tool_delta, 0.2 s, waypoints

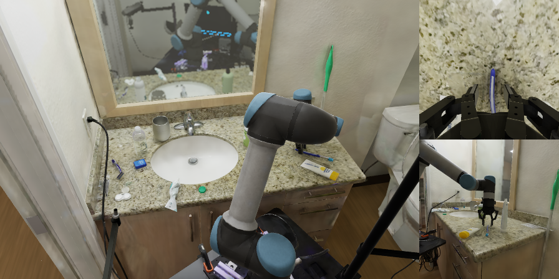R 443 967 1065, 17 98 -9, 50 0 87, 40. Camera 995, 0 65 76, 100 0 0

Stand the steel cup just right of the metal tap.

R498500492500500500501
